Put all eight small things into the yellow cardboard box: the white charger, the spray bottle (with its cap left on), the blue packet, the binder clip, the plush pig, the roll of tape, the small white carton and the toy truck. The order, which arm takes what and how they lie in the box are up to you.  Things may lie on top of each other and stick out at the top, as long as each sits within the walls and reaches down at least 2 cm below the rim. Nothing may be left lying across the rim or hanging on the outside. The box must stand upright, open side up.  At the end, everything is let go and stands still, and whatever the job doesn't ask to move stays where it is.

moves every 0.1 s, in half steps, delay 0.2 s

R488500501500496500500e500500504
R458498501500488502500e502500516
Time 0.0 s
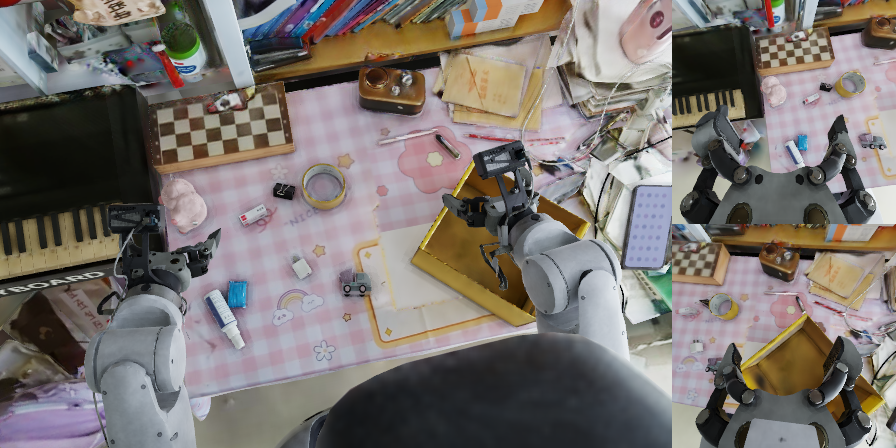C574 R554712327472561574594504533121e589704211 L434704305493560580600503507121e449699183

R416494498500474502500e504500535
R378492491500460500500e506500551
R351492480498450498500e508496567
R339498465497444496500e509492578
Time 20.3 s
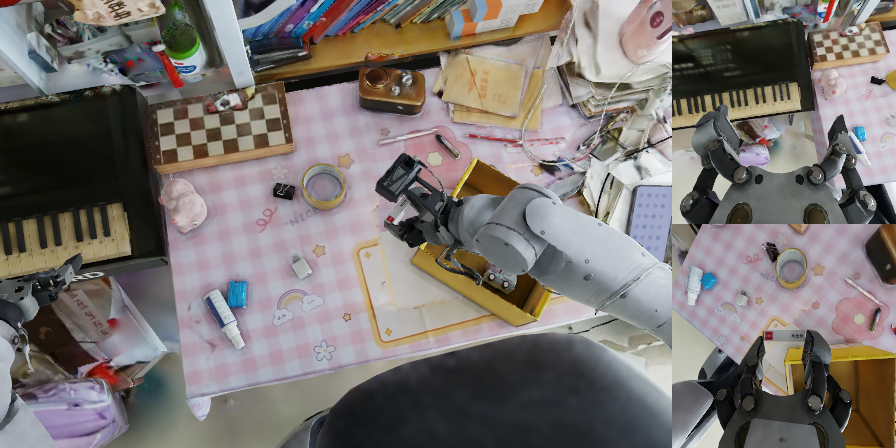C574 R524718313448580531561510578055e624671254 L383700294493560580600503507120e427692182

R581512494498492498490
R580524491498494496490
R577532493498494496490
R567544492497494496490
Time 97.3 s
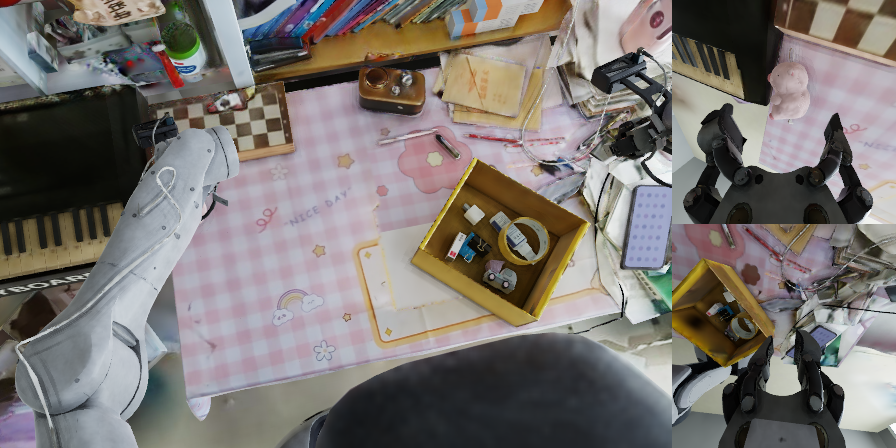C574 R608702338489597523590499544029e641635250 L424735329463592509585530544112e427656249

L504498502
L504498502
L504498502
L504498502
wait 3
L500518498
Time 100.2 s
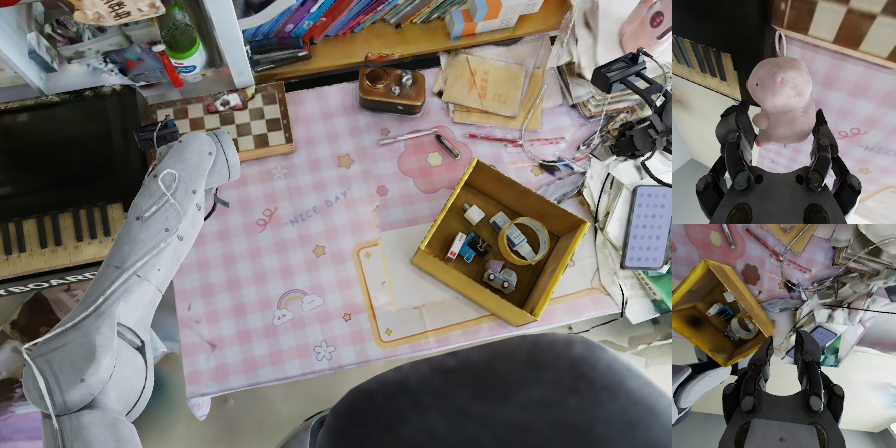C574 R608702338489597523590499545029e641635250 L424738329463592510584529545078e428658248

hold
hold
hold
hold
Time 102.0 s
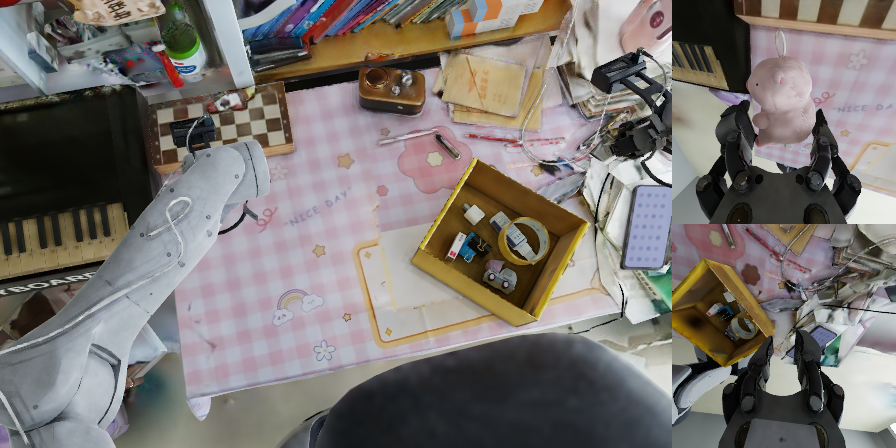C574 R608702338489597523590499545029e641635250 L444725325471594520592521532078e421655245

L570484490507516495490e499488506
L570482490507516495490
L570484488505516495490
L574486489505518495490
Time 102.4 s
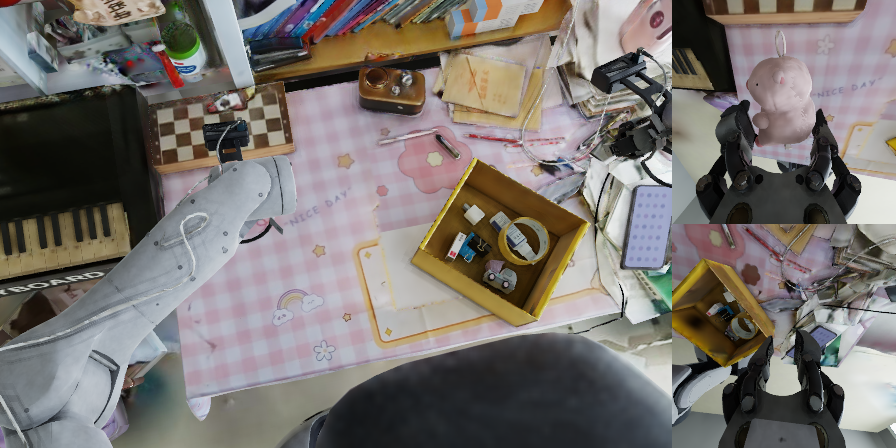C574 R608702338489597523590499545029e641635250 L457722323478594527596517523078e420654245

L574488489505518495490
L574488487507516495490
L574492485507516495490
L574494485505518495490
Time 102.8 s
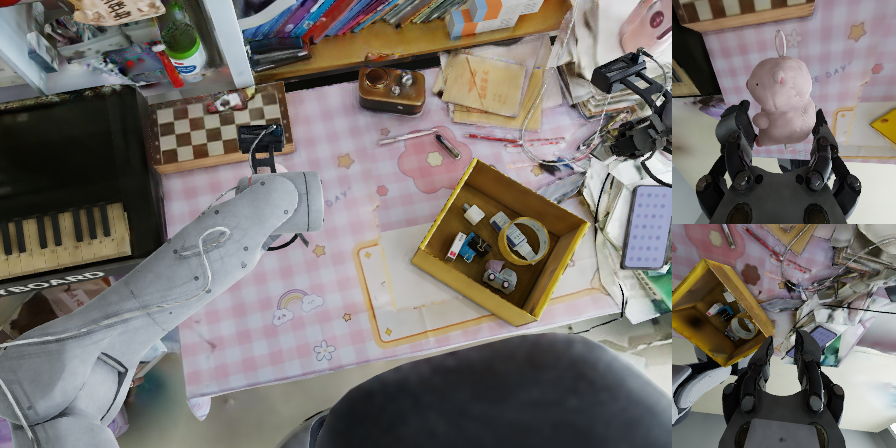C574 R608702338489597523590499545029e641635250 L471719321484593532598512512078e422654246

L574494487505518495490
L574492487505516495490
L574494485505516495490
L574494485505518495490
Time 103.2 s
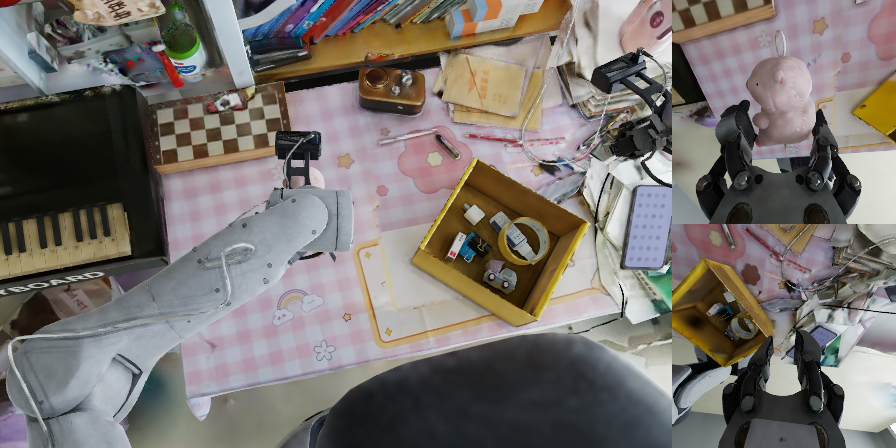C574 R608702338489597523590499545029e641635250 L487717318493592538600508500078e426656248

L574496485505518495490
L574494485505516495490
L574496485505516495490
L574496485507518493490
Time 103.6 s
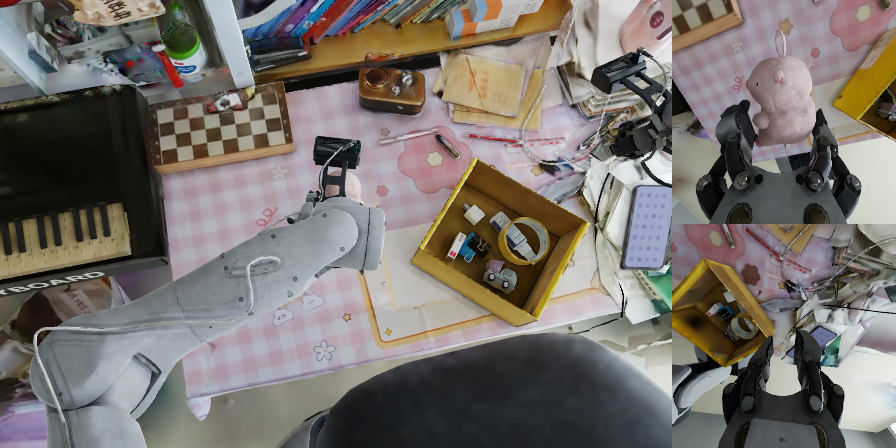C574 R608702338489597523590499545029e641635250 L501716315501591541599504490078e431658249

L574498485505518493490
L574500485505516495490
L574498487505516495490
L572500484505518495490e539530497
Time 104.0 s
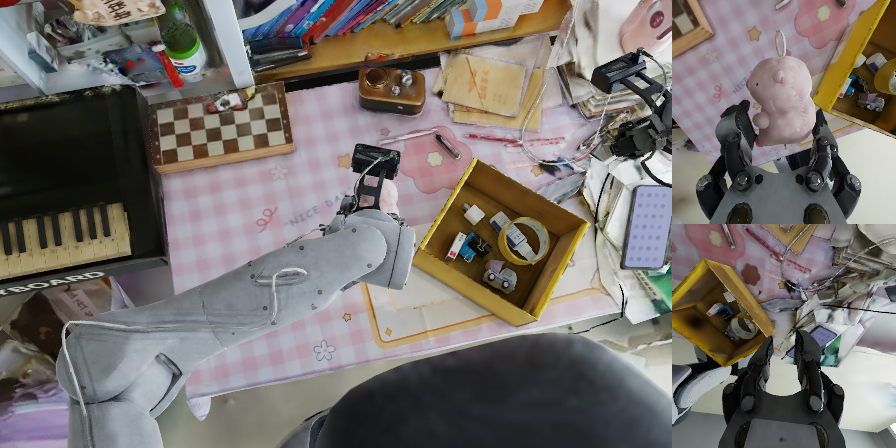C574 R608702338489597523590499545029e641635250 L516715312510589544598500479077e437661250

L572504484505516495490e541534493
L575506481503514492490
L574504485505516495490
L572506486505516495490
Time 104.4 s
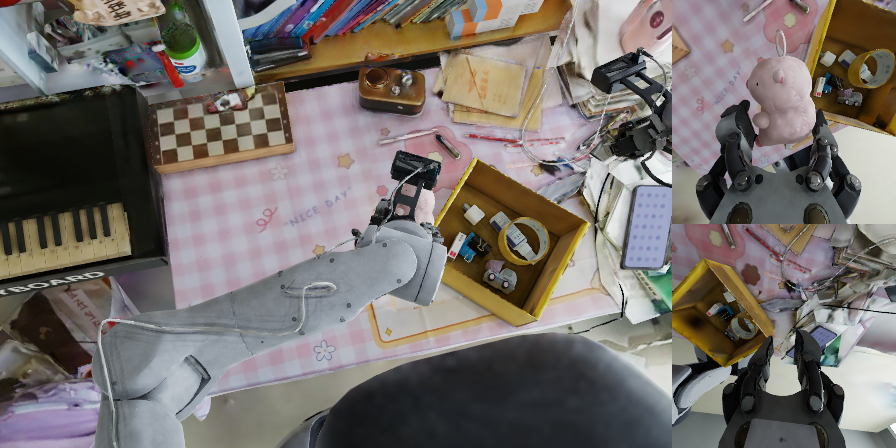C574 R608702338489597523590499545029e641635250 L528715310517587546595498469077e444665250

L572510484505516495490e546530487
L573514482505516495490e547536481
L573518481503516492490
L572518484505516495490
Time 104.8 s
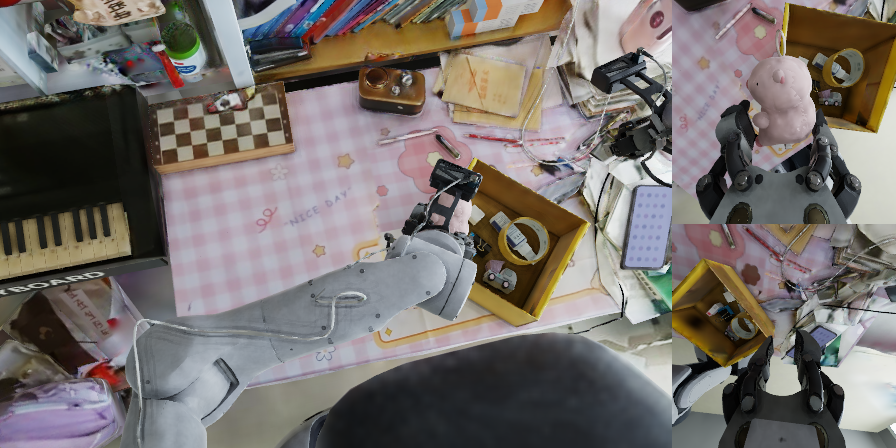C574 R608702338489597523590499545029e641635250 L542716308526584547591496458077e452669249

L568524486505514495490
L568526484505516495490
L562536483502514496490
L558538485502512496490e541520479
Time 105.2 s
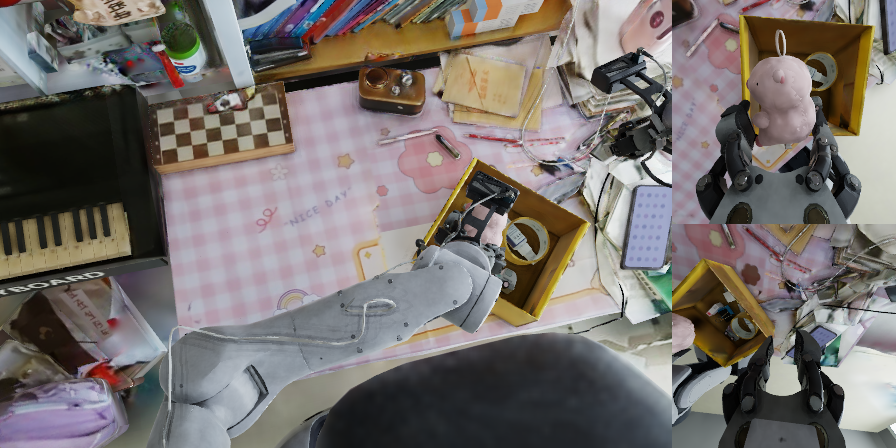C574 R608702338489597523590499545029e641635250 L556719305535581547585494448077e460673246

L538528488502508498490e526516483
L519532492500504498490
L510534497
L509538493500504500490
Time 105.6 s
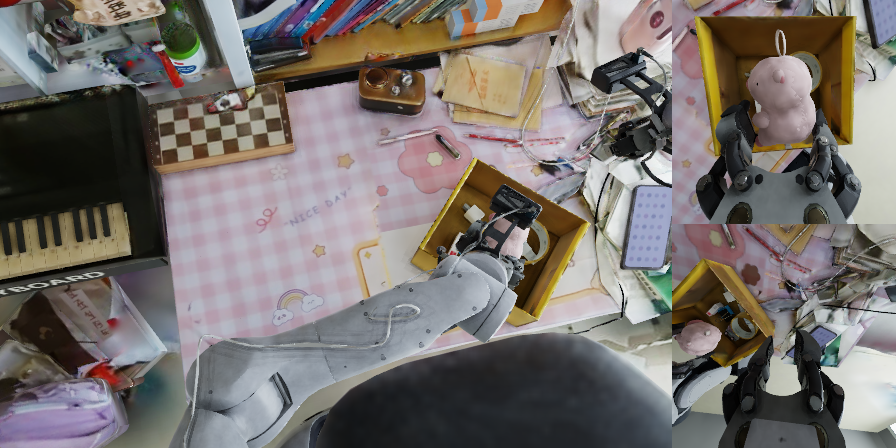C574 R608702338489597523590499545029e641635250 L566726303540579546581493442077e467677243

L511530495
L508524497
L506520497500502498490
L506516497
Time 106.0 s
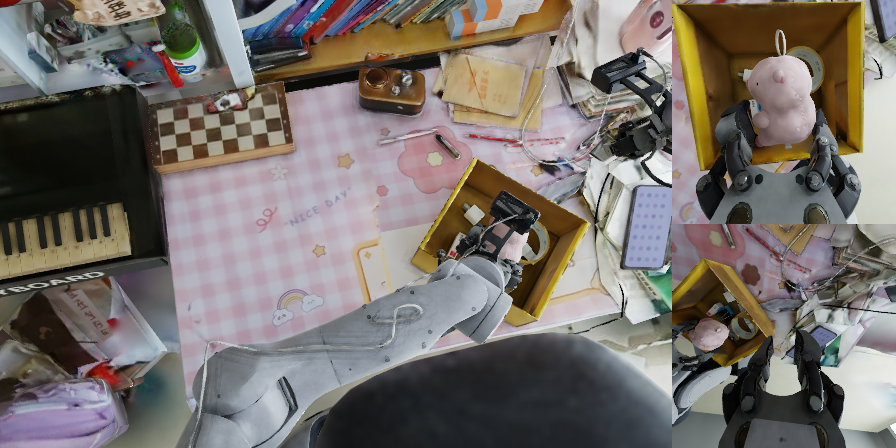C574 R608702338489597523590499545029e641635250 L567732303541579546580493441077e468678241

L504516497
L504516497500502500490
L509516495
L506510497
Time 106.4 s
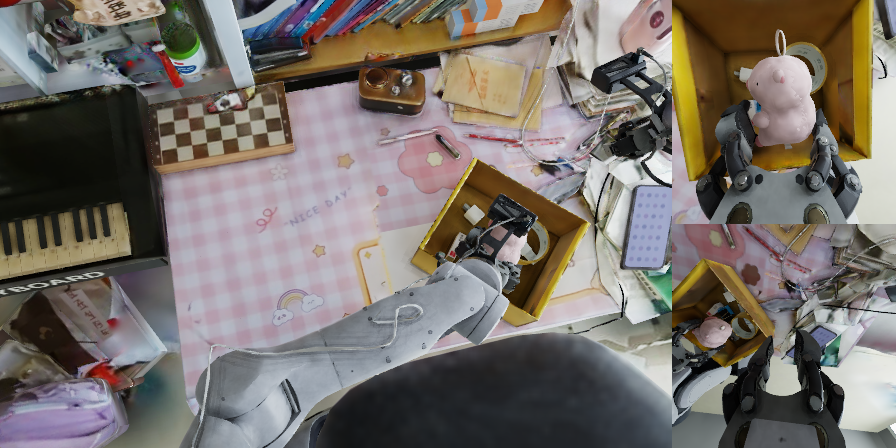C574 R608702338489597523590499545029e641635250 L567735303542578546580492440077e469679240

L504504497500502500515
L504500498500502500515
L502500498500502500512
hold
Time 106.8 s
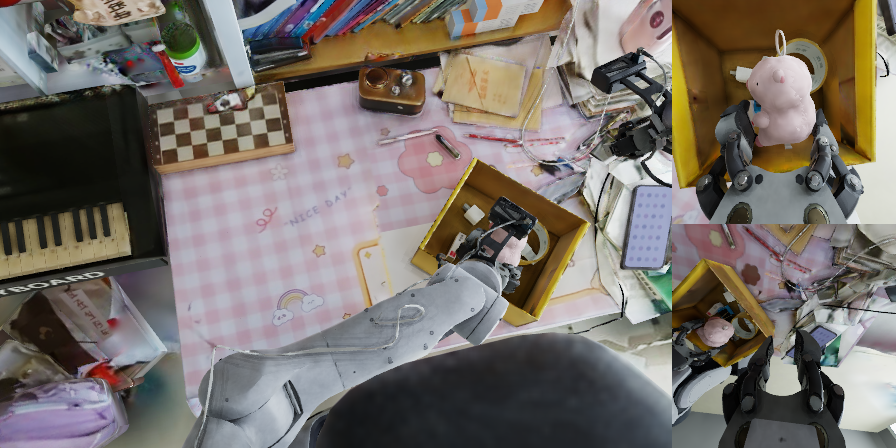C574 R608702338489597523590499545029e641635250 L568737302542578546579492440083e469680240

hold
hold
hold
hold
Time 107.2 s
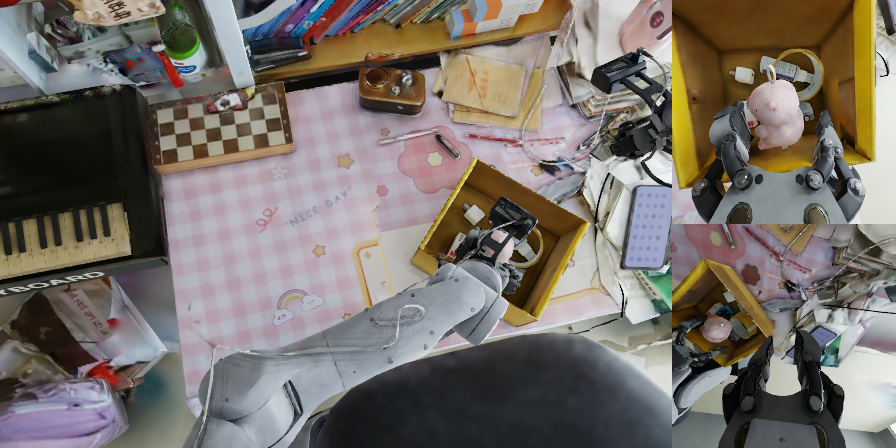C574 R608702338489597523590499545029e641635250 L568737302542578545579492439090e469679240

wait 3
L502472500
L502446500
L494414503
L481400506
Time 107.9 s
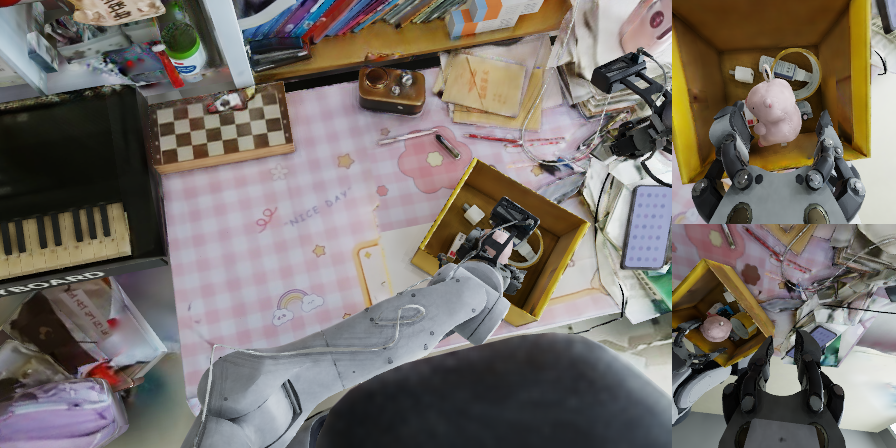C574 R608702338489597523590499545029e641635250 L569732301542579545579492439090e468678241

L463406508
L449420506
L439444505
L441456503
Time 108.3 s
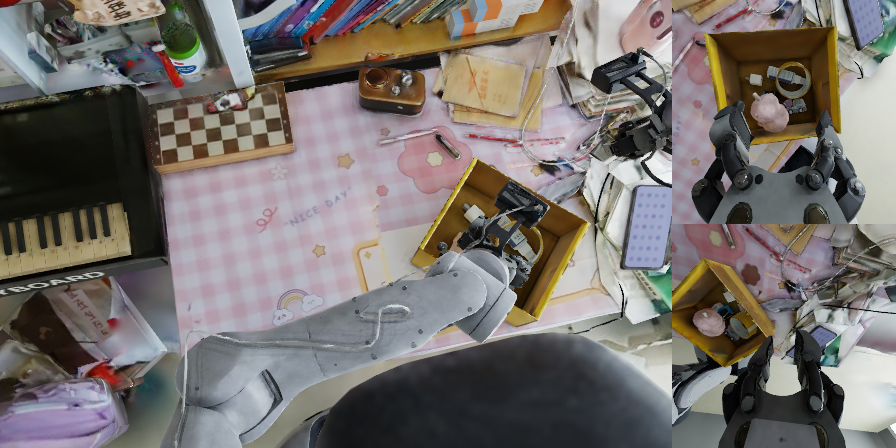C574 R608702338489597523590499545029e641635250 L564717301543579545579492439090e462674245

L441466503
L439468503
L437472503e449504488
L437474503e449504486
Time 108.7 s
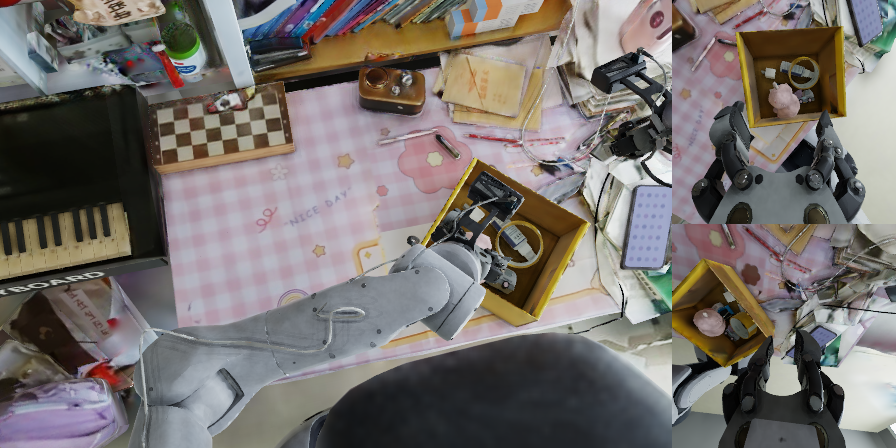C574 R608702338489597523590499545029e641635250 L552708301543579545579492439090e451673246

L462486501
L466494500
L464496498
L460498501
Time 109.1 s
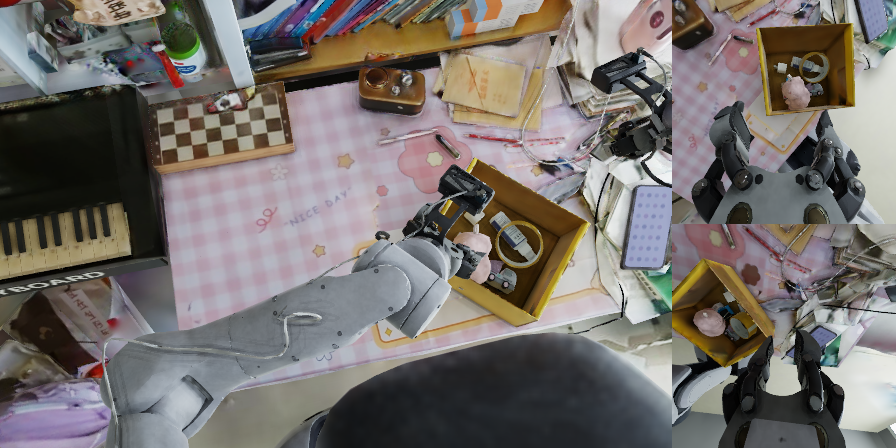C574 R608702338489597523590499545029e641635250 L542704302543578545579493439090e442672245

L468500500
L474500499
L478500499
L482500498
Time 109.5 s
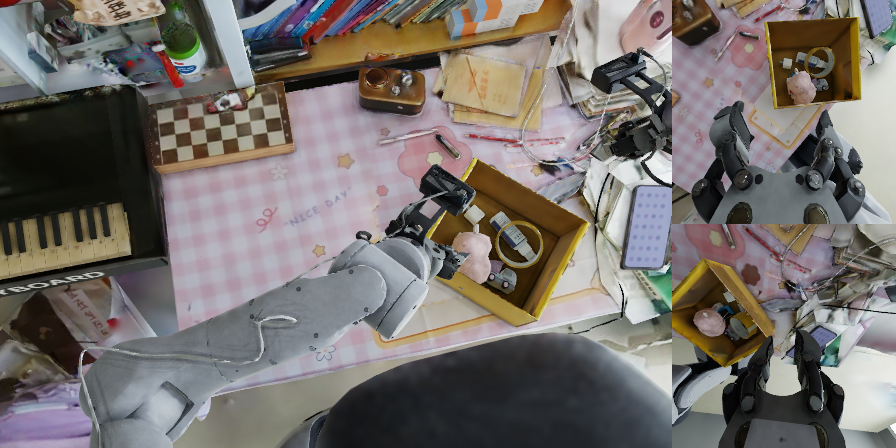C574 R608702338489597523590499545029e641635250 L535703302543578545579493439090e437672243

L484500498
L484500500
L484500500
L488502499
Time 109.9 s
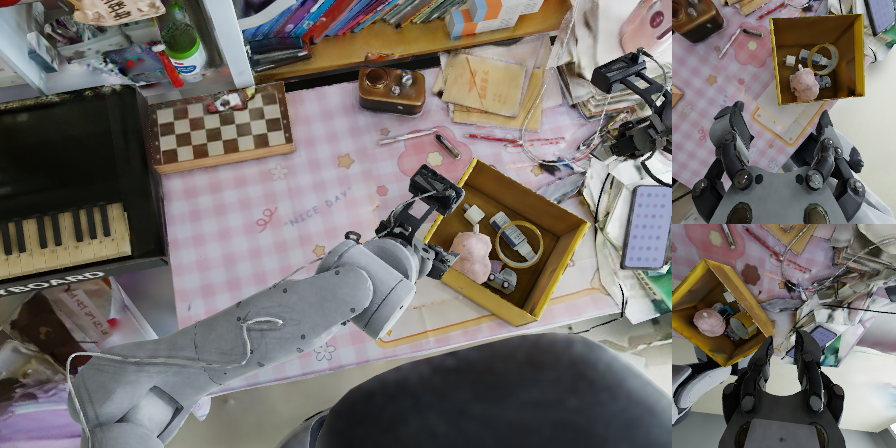C574 R608702338489597523590499545029e641635250 L532703302543578545579493439090e434672241

L494502499
hold
hold
hold
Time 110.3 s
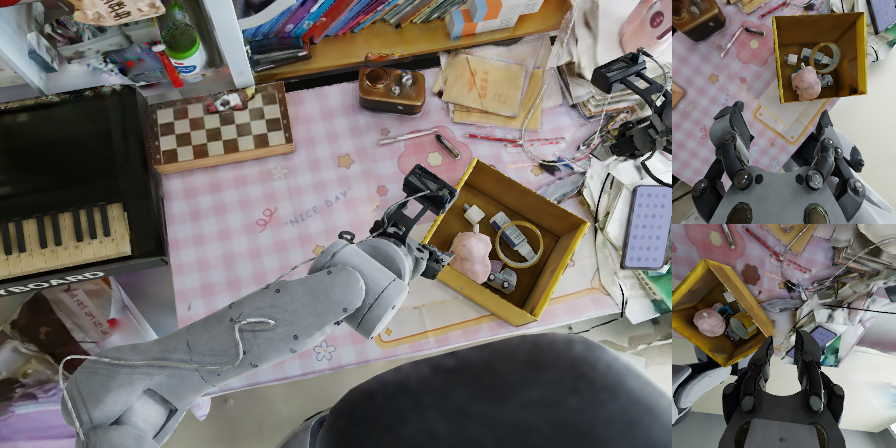C574 R608702338489597523590499545029e641635250 L530703302543578545579493439090e433672241

hold
hold
hold
hold
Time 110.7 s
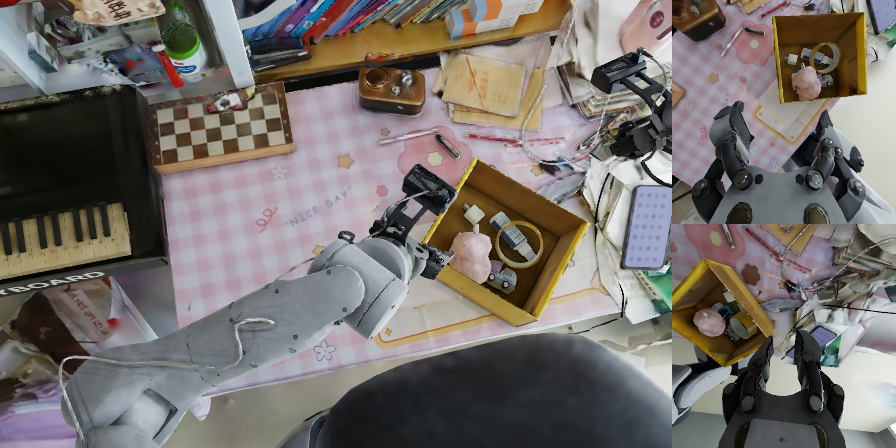C574 R608702338489597523590499545029e641635250 L530703302543578545579492439090e433672241

hold
hold
hold
hold
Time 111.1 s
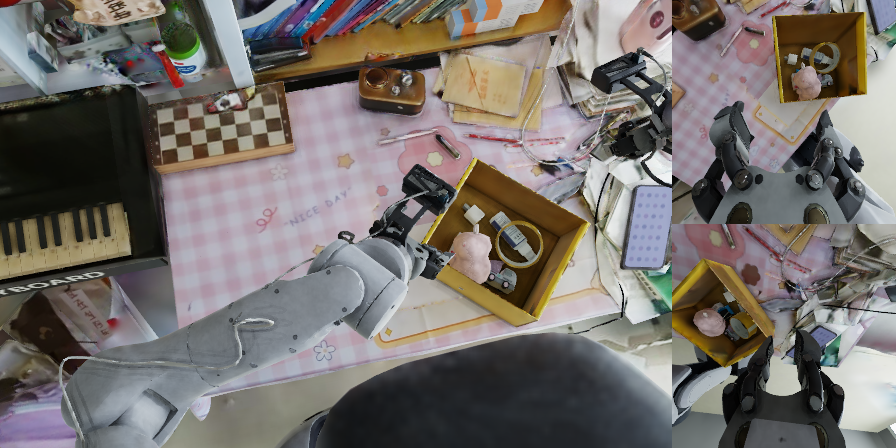C574 R608702338489597523590499545029e641635250 L530703302543578545579492439090e433672241

hold
hold
hold
hold
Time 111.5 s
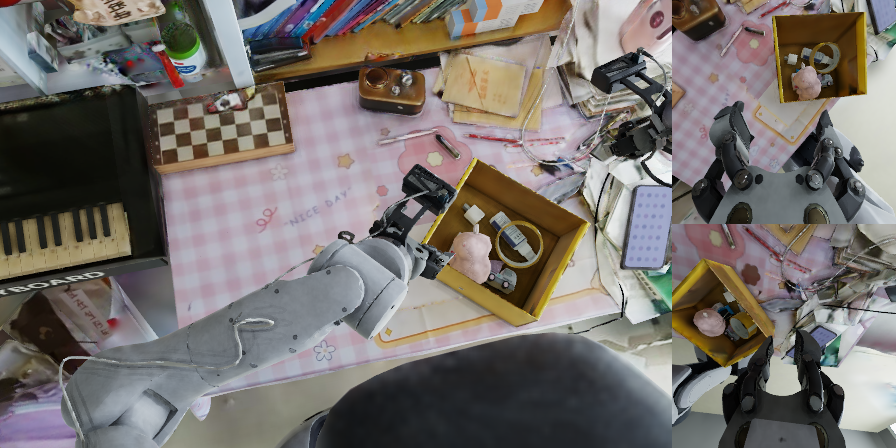C574 R608702338489597523590499545029e641635250 L530703302543578545579492439090e433672241

done
